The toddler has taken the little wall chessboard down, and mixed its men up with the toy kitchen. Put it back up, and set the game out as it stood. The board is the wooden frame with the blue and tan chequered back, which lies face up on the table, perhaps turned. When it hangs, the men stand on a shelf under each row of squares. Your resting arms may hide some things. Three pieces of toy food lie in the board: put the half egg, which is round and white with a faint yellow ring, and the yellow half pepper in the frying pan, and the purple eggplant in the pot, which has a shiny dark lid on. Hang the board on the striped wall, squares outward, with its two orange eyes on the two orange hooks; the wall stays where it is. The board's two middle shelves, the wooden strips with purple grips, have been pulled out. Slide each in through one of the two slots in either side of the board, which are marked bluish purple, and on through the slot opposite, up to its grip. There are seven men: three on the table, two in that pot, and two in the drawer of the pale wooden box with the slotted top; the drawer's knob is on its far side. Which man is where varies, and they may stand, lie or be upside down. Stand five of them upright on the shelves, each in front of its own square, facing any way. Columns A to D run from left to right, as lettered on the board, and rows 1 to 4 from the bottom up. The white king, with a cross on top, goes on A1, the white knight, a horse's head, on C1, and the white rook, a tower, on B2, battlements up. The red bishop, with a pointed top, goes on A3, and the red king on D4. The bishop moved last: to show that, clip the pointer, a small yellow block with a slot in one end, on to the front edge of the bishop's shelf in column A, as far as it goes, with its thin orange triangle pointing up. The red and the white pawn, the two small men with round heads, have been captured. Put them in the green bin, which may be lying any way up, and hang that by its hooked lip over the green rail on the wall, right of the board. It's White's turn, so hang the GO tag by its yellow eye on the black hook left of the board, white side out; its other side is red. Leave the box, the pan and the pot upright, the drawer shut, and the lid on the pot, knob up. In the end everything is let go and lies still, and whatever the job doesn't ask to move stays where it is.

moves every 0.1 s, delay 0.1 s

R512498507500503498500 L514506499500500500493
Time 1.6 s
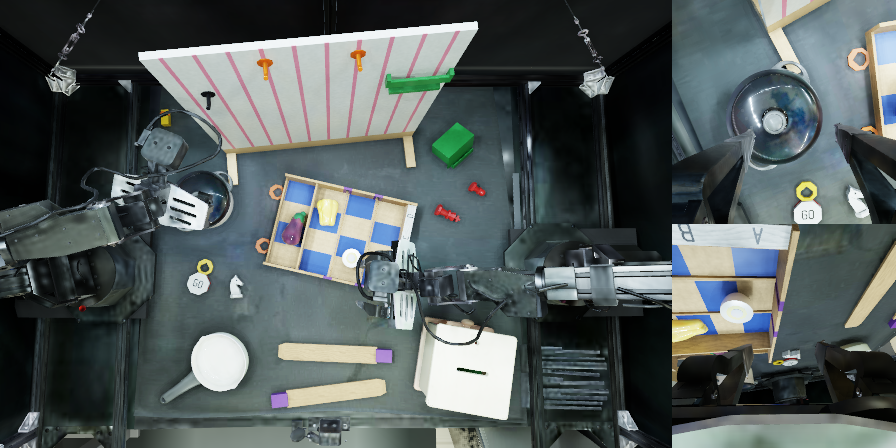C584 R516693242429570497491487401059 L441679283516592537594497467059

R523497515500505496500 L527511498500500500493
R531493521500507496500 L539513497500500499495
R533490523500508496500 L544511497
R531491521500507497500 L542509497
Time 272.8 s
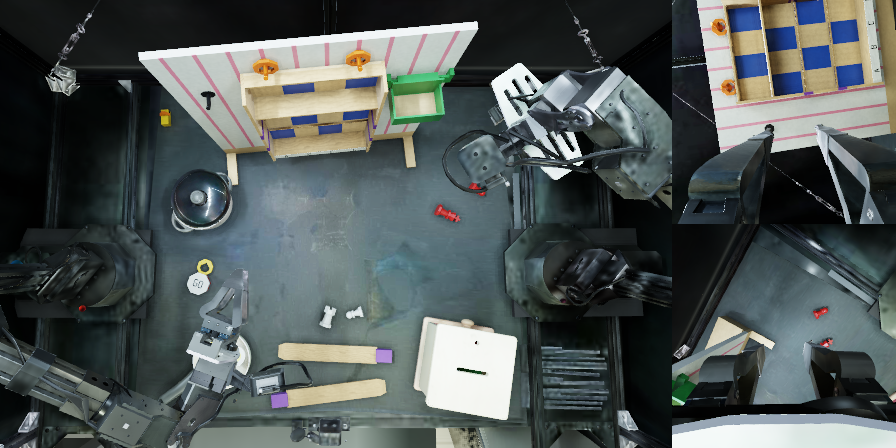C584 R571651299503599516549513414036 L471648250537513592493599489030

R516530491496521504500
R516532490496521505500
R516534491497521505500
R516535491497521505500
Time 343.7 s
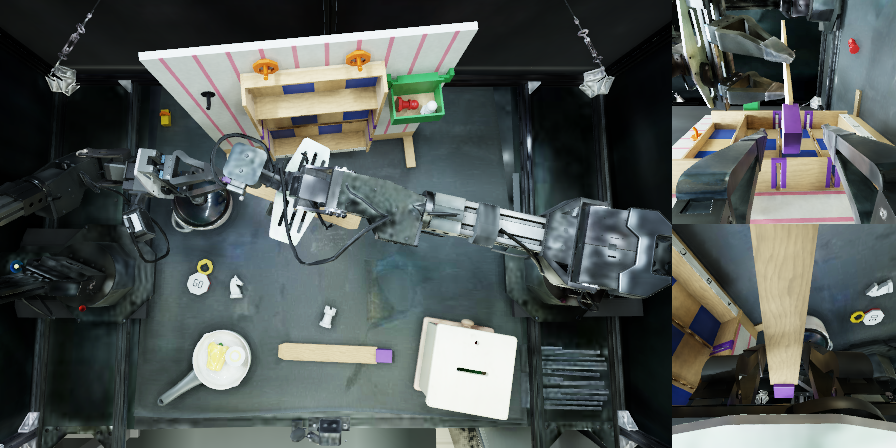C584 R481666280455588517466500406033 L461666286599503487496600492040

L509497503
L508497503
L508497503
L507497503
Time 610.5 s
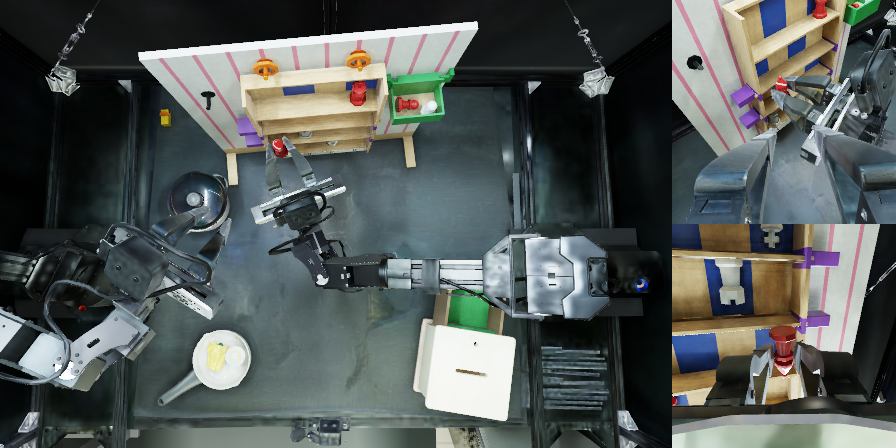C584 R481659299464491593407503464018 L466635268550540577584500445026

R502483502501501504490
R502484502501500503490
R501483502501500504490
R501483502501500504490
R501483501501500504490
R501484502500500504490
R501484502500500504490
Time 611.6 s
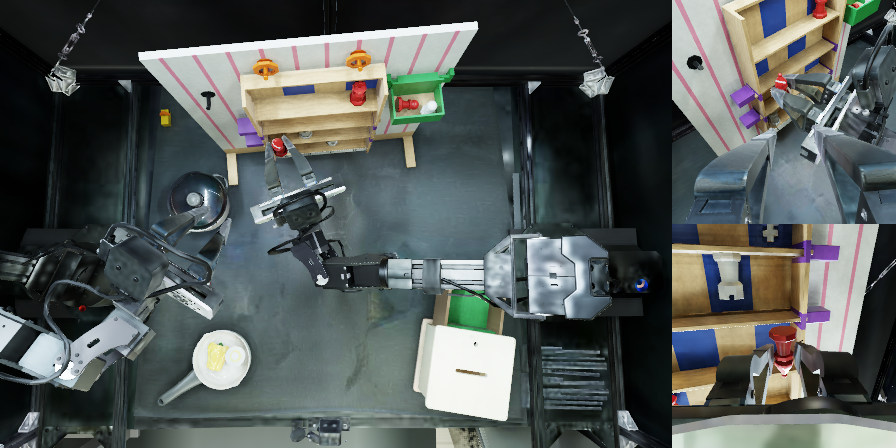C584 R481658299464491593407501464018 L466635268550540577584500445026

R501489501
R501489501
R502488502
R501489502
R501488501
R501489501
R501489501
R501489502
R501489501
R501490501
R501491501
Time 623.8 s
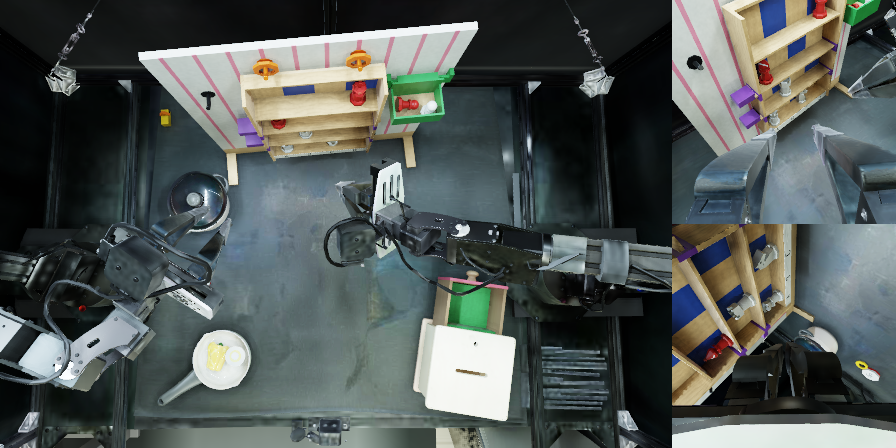C584 R508665281432562539511562422000 L466635268550540577584500445026

R520517484490486488500
R522518484489486489500
R522519483489485489500
R523519483489485490500
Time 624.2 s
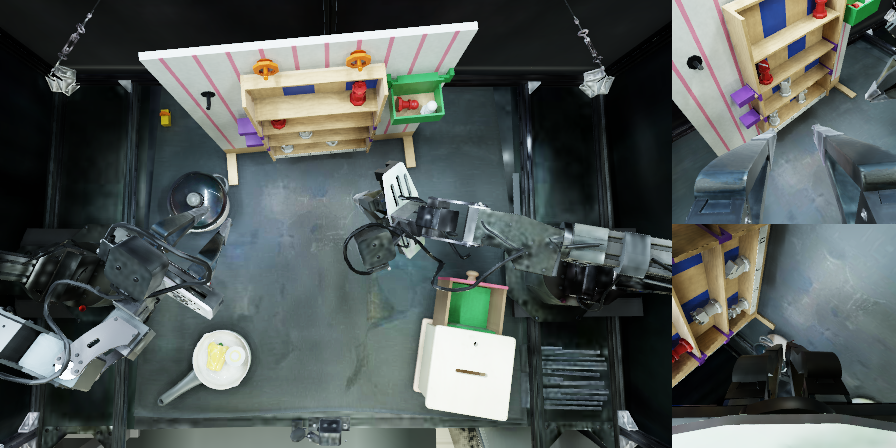C584 R516671277437575520538553424000 L466635268550540577584500445026

R523520483489485490500
R525520483488485490500
R525521482488484490500
R526521482487484491500
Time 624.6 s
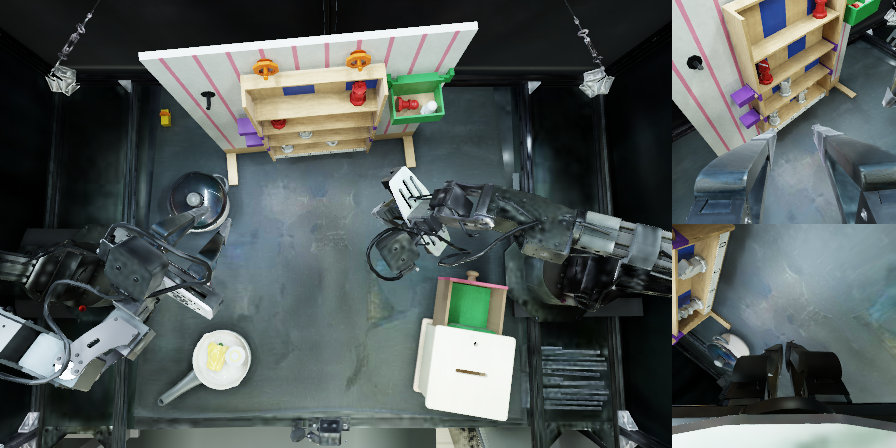C584 R525677272446584500560539430000 L466635268550540577584500445026

R527522481487484492500
R528524481487484493500
R529525481486484493500
R529526481485484494500
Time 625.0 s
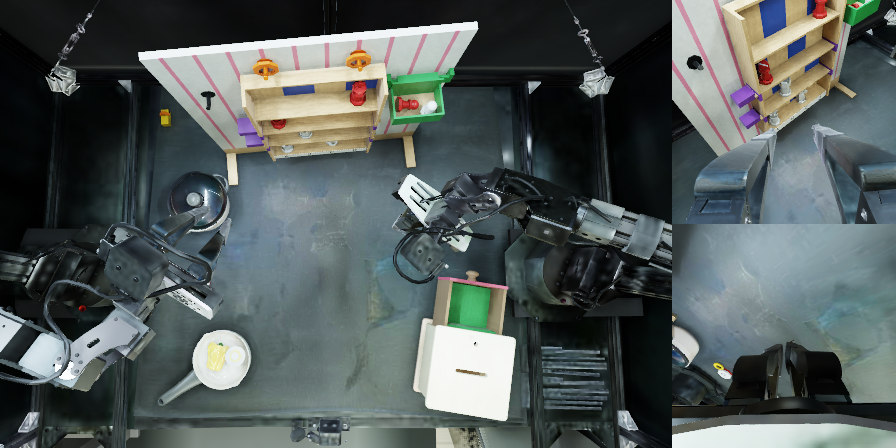C584 R535683266456587479578525442000 L466635268550540577584500445026

R530528480484484493500
R531529480483484494500
R531529480483484495500
R521521485487491497500
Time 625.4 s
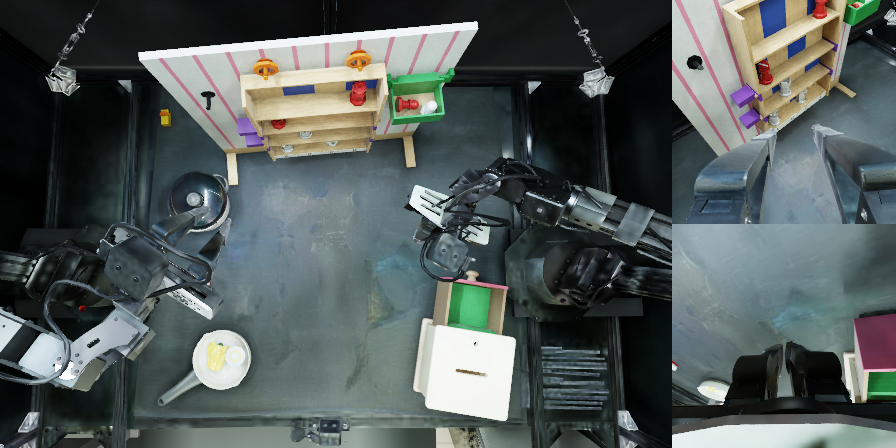C584 R546692261469585457590512459000 L466635268550540577584500445026

R521521485487492497500
R525524482485489497500
R521520485487492498500
R520518486487494498500
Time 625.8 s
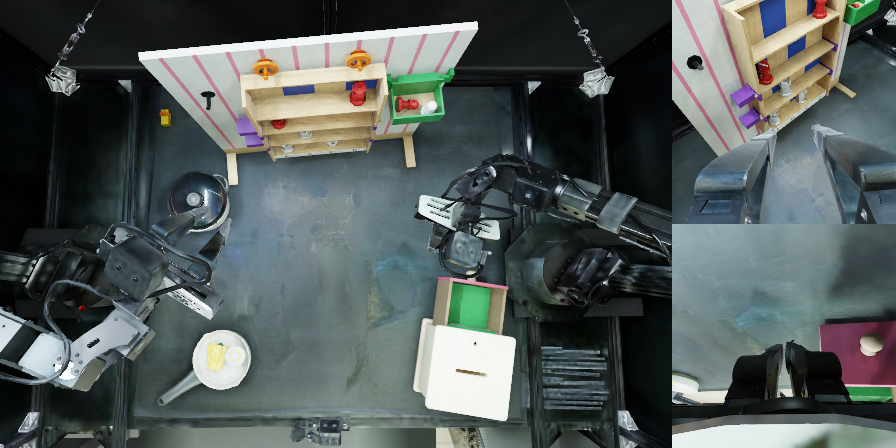C584 R554698257477579444595506470000 L466635268550540577584500445026

R520518486487493499500
R521518486487494498500
R517516487489495498500
R514513488491496499500
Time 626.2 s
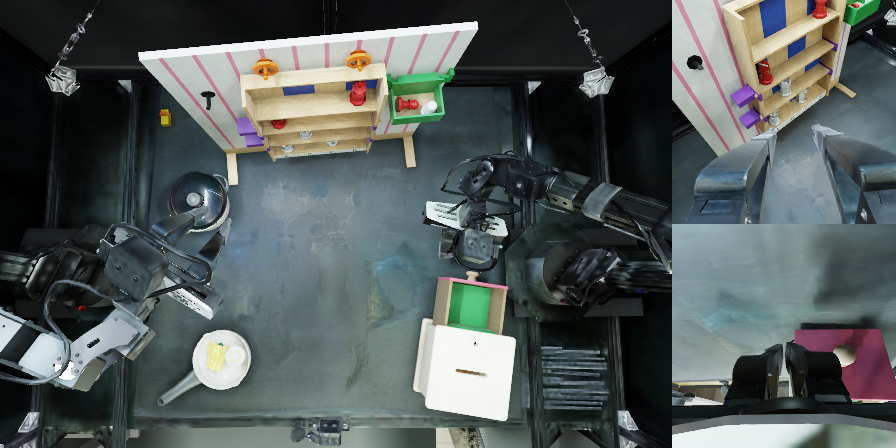C584 R560703255483573434597503478000 L466635268550540577584500445026

R512512489492497499500
R510510491492499499500
R509509491493499499500
R508508492494499499500
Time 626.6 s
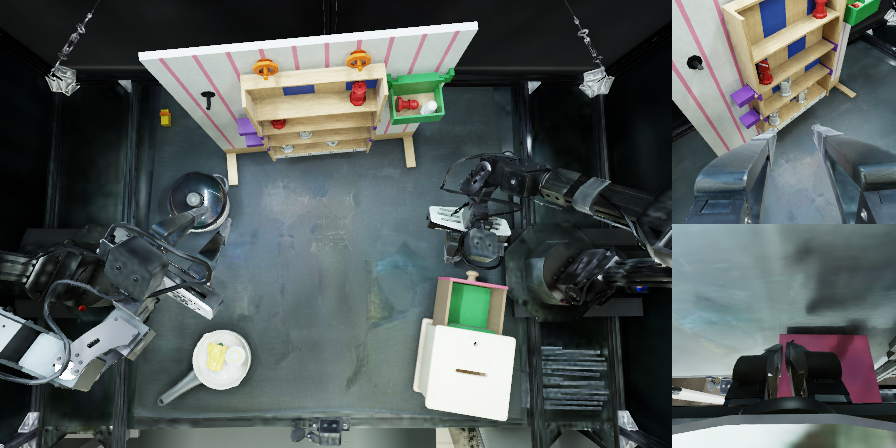C584 R563706253485569429598503482000 L466635268550540577584500445026

R508507491494499499500
R509507491493499499500
R508506492494500498500
R505504493495500498500
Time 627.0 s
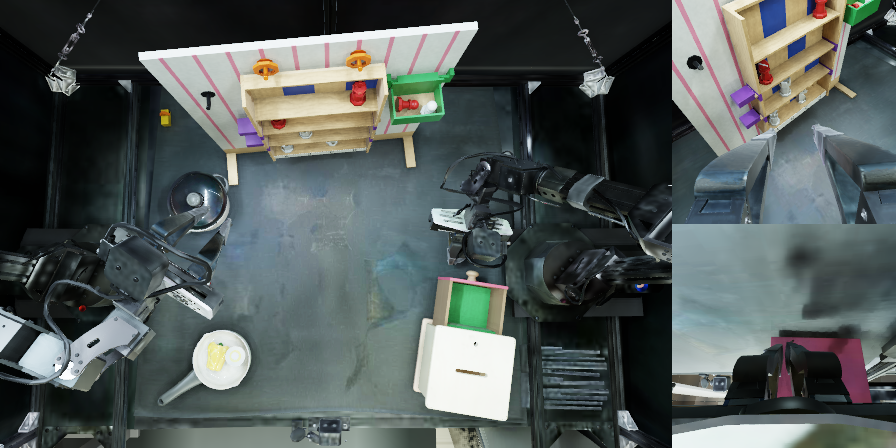C584 R565707252487567427599502484000 L466635268550540577584500445026

R503503493496500499500
R502503493497500499500
R503503494497501499500
R503503494497501499500
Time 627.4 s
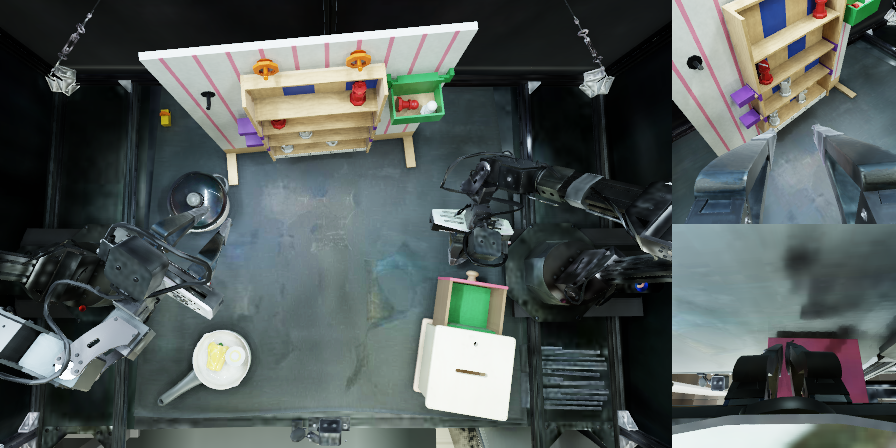C584 R566708252487566426599502485000 L466635268550540577584500445026

R502502494497501499500
R501502495497501499500
R502502494497501499500
R502502494497501499500
R502502494497501499500
R502502494497501499500
R502502494497501499500
R501502496
R500501498
hold
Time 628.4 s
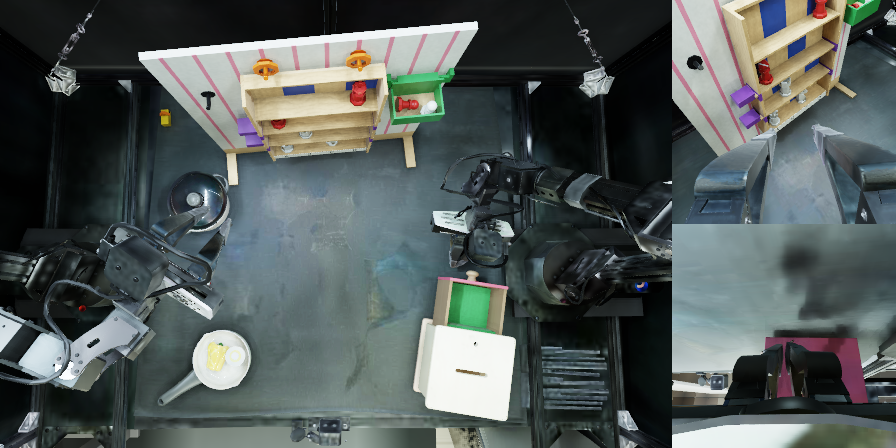C584 R566708251487565425599501484000 L466635268550540577584500445026

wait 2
R498501488
R497500478
R495500471
R494499470
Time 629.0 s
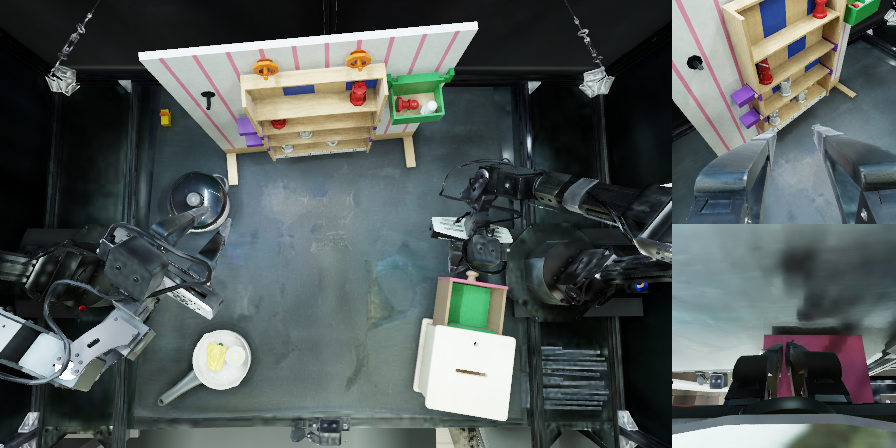C584 R565708245487564424599501484000 L466635268550540577584500445026

R494499470
R494499470
R494499469
R494498468
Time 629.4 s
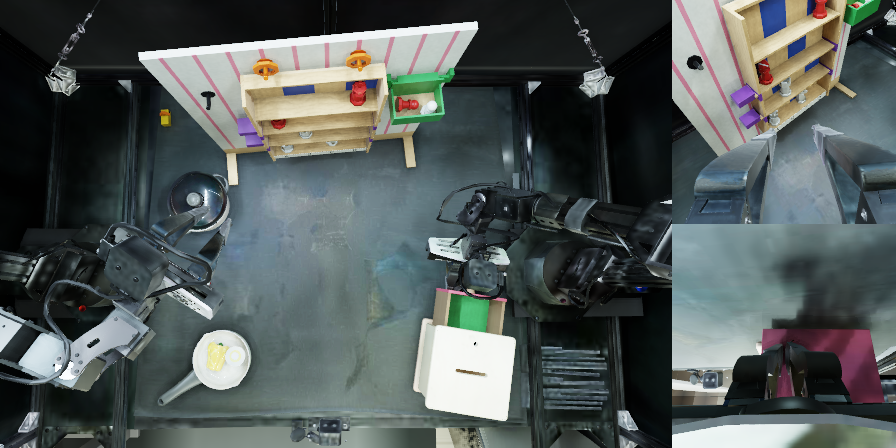C584 R563709235487565425599501484000 L466635268550540577584500445026

R494498470
R495498474
R497499479
R497499483
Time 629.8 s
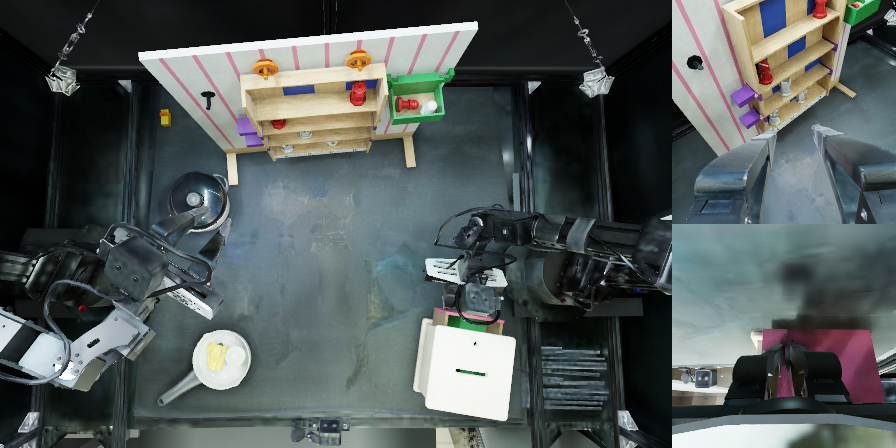C584 R562709226487565425599501484000 L466635268550540577584500445026

R497498485
R498499487
R498498489
R499498492
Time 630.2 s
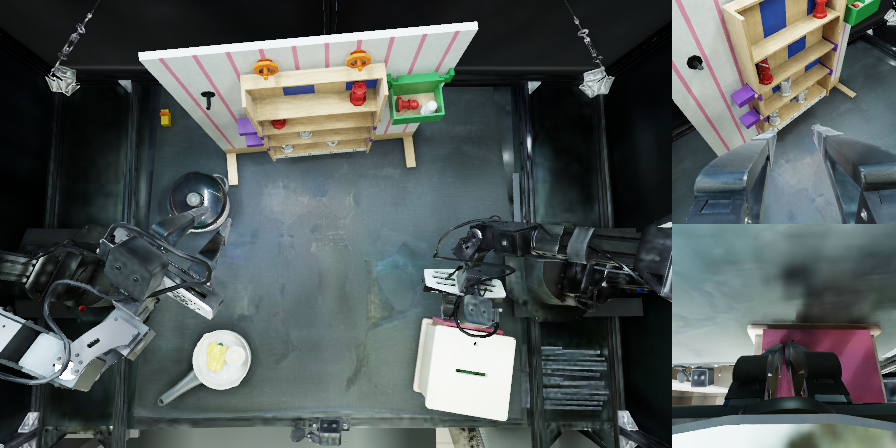C584 R561709222487565425599501484000 L466635268550540577584500445026

R499498492
R498498491
R499498490
R499499493
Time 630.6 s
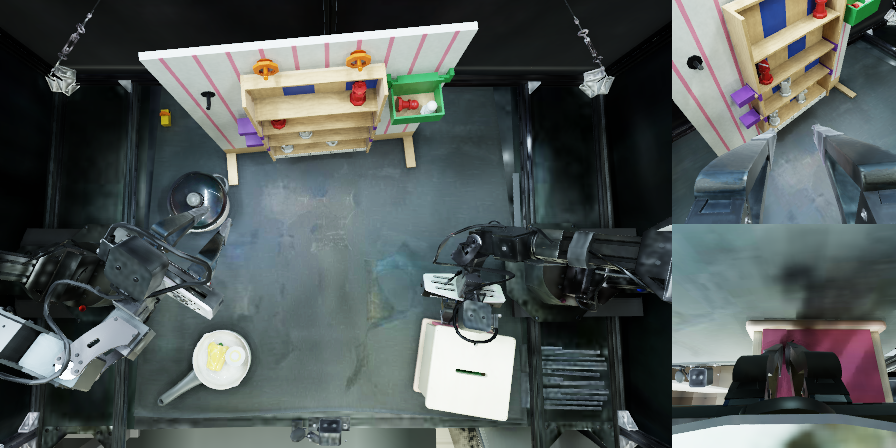C584 R561709220487565425599501484000 L466635268550540577584500445026

R500499496
R500499498
R500498498
R500499498
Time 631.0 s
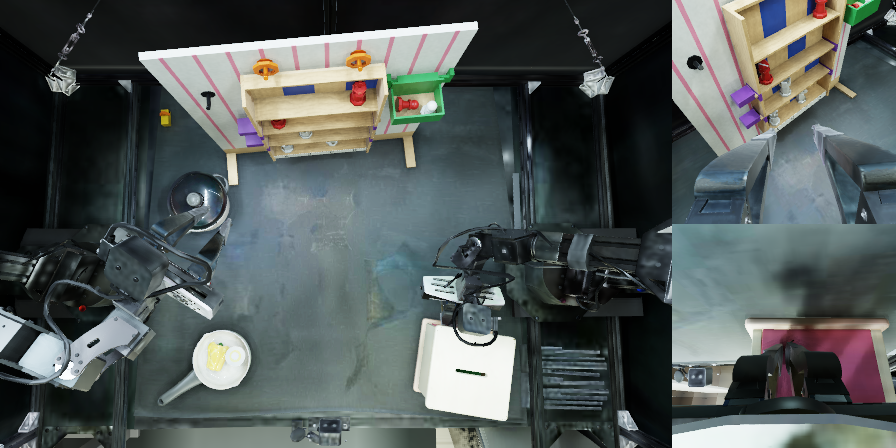C584 R560709220487565425599501484000 L466635268550540577584500445026

R500498498
R500498498
R500499498
R500498498
R500498498
R500498498
R500498498
R500498498
R500498498
R501494505 L493508510499497501511
R503489511 L485516521497495501511
R502489513 L485516521497494501506
R500490514 L483520524497493501500
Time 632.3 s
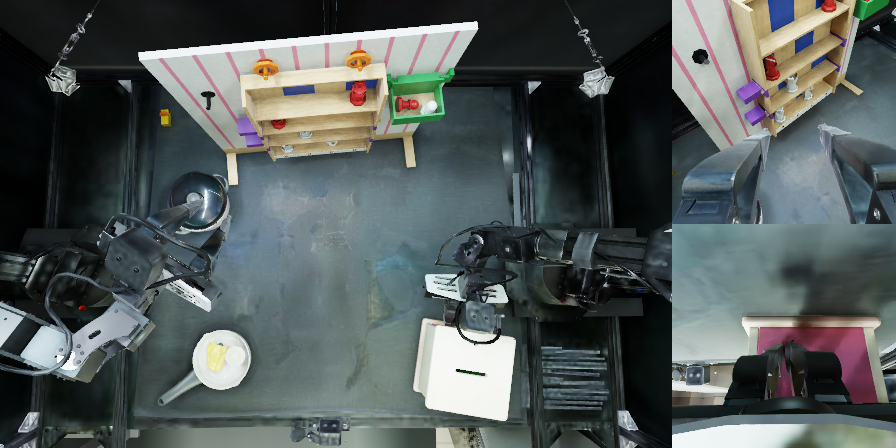C584 R562707222488564424599500484000 L463638273547542578586500448036

R498490514 L481524524497493501500
R498489515 L478527528496493501500
R497492511 L485519520497495501500
R497494506 L485520520497495501500
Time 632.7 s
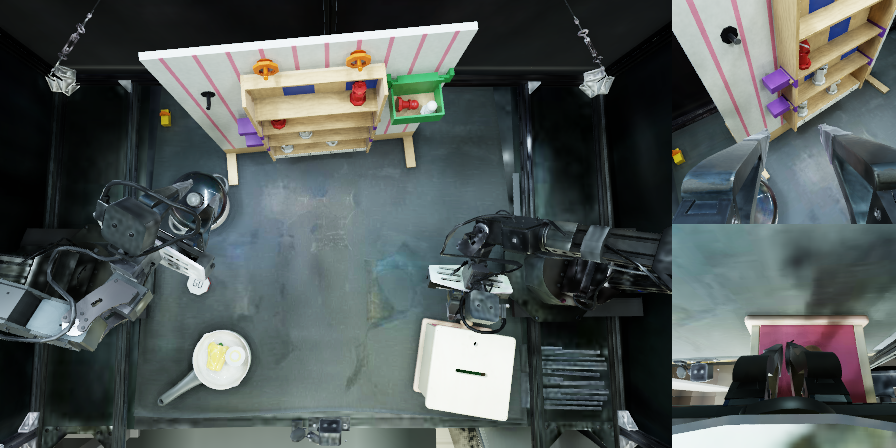C584 R563704226488564424599500484000 L456645280541545579589499455036

R496496503 L483525521497494501500
R496497502 L478528527497492501500
R496497502 L484520519498494501500
R496497502 L484521518497494501500
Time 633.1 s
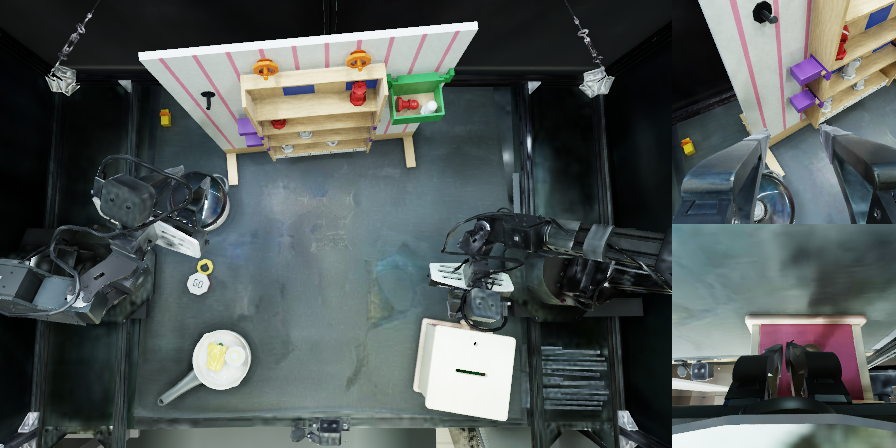C584 R563704226488564424599500485000 L451652287535547581592498461036

R496497502 L482526520497494501500
R496497502 L478531525496492501500
R496497502 L484522518497494501500
R496497502 L484522517497495501500
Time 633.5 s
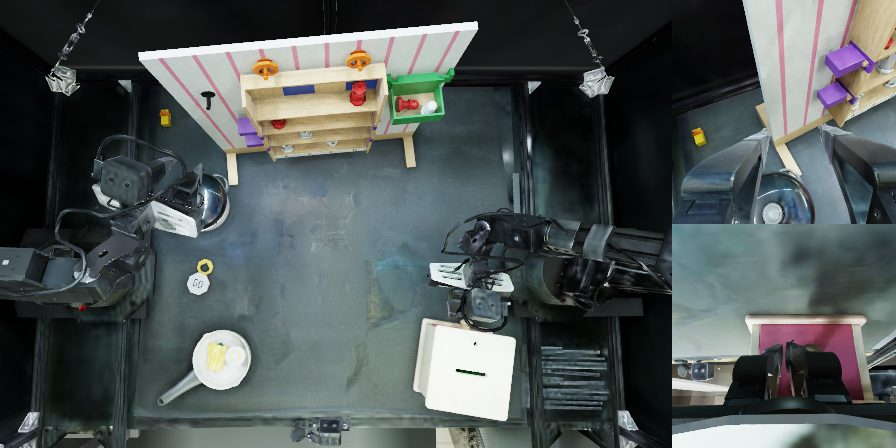C584 R563704226488564424599500484000 L445660294529550582595497467036

R496498502 L482527518497494502500
R498499501 L478531523496492502500
L484522516497494501500
L484524515498495501500
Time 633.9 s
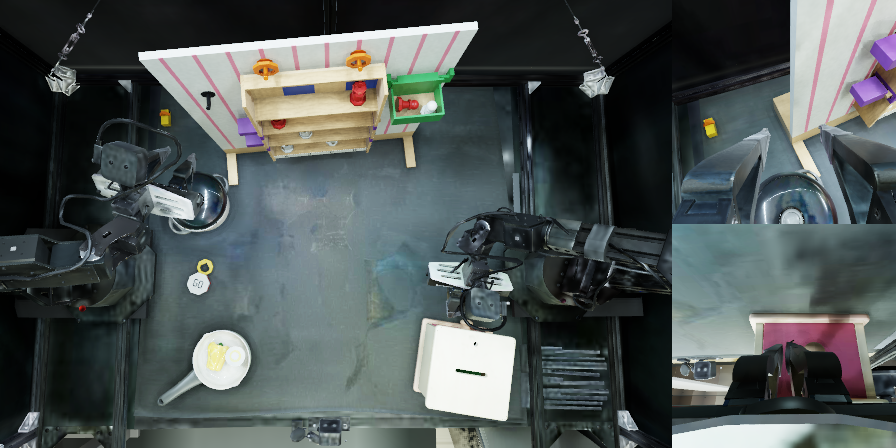C584 R562703226488565425599501484000 L439667300524553581597497474036

L482528517497494502500
L478534522497493503500
L484524516497494502500
L483525514497495502500
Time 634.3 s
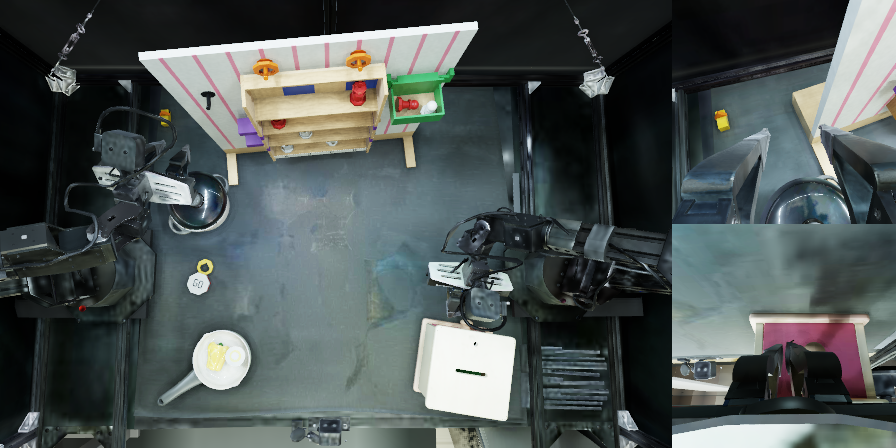C584 R562703226488565425599501484000 L433676306518555581598497481036

L482529515497494502500
L477535519496492502500
L483526513497495502500
L483526512497495502500
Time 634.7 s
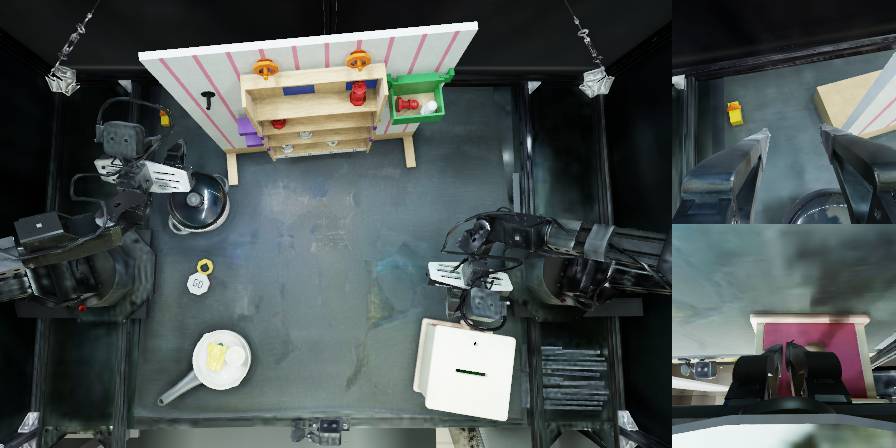C584 R562703226487565425599501484000 L428684311512558580599497487036

L482530514497494502500
L476536517496493502500
L481526512497495502500
L482526510497495502500
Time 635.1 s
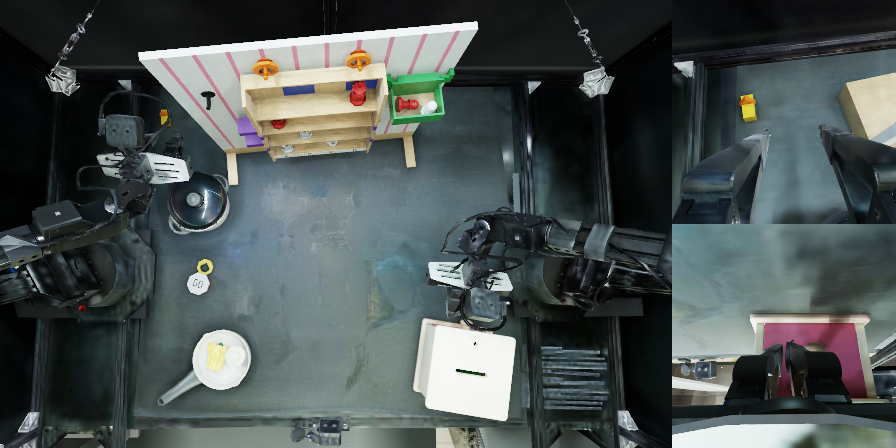C584 R562703226487565425599501484000 L422693316507561579600497493036

L482528510497495502500
L480530511496494502500
L481526510497495502500
L487517505498496502500
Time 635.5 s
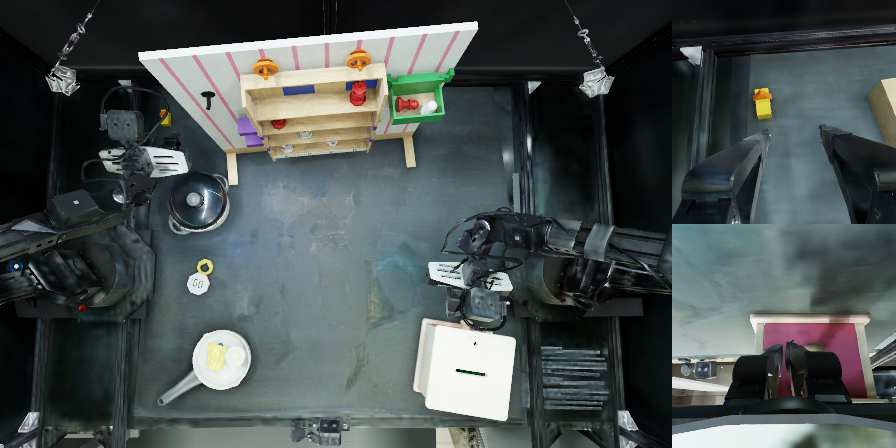C584 R562703226487565425599501484000 L418702320503563578600497499036

L488514503498497502500
L489514503498497501500
L488514503499497501500
L489512502499497501500
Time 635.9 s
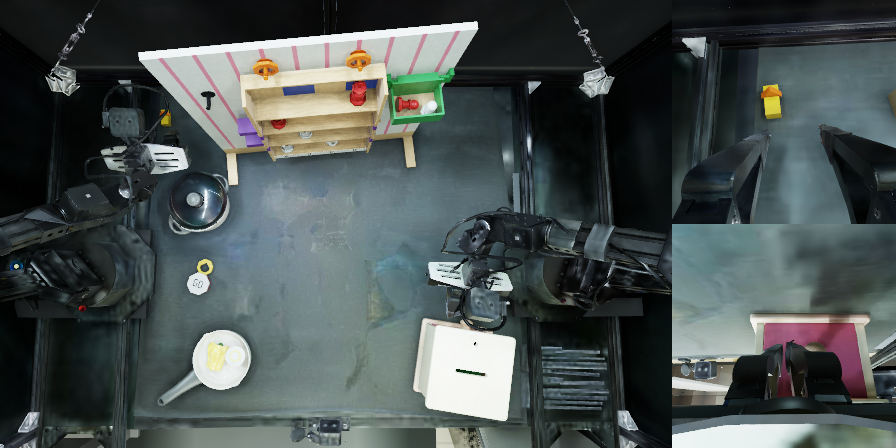C584 R562703226487565425599501484000 L416706321500564577600498501036

L490510501499498501500
L490509501499497501500
L490509500498497501500
L490508500498497501500
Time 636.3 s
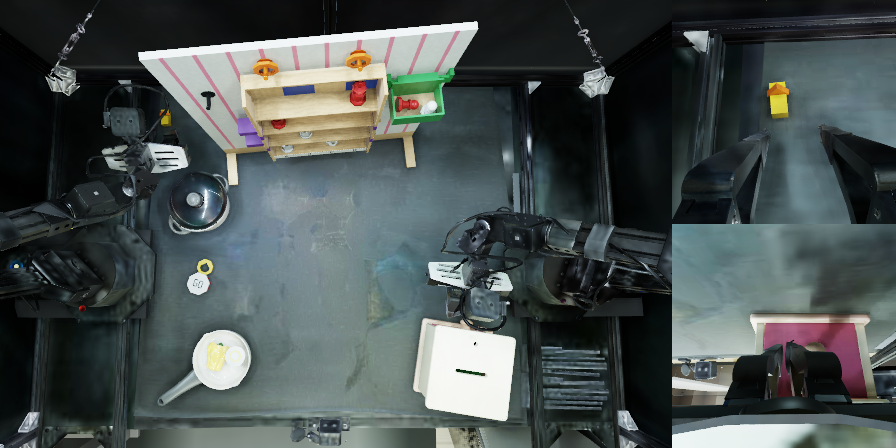C584 R562703226487565425599501484000 L415708322499564576600499502036

L491507501499497501500
L493505500
L494503499
L494501499
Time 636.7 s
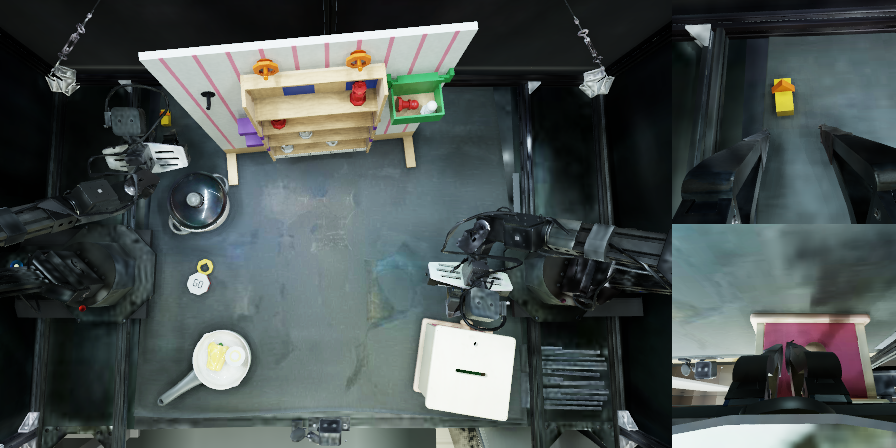C584 R562703226487565425599501484000 L414710322498565576600500503036

L494501499
L494501499
L494501499
L494502499
L494501499
L495501499
L495502498
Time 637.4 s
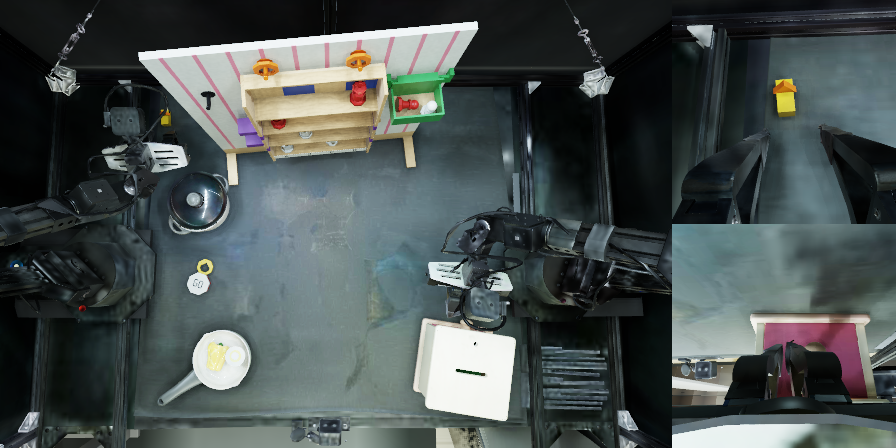C584 R562703226487565425599501484000 L413710322498565576600499503036

L495502498
L495502498
L496501499
L496501499
L496501499
L497501499
L497501499
L497501499
L497501498
L497501499
L498501499
L497501499
L498501499
L497501499
L497501499
L497506506
L497510512499498500500
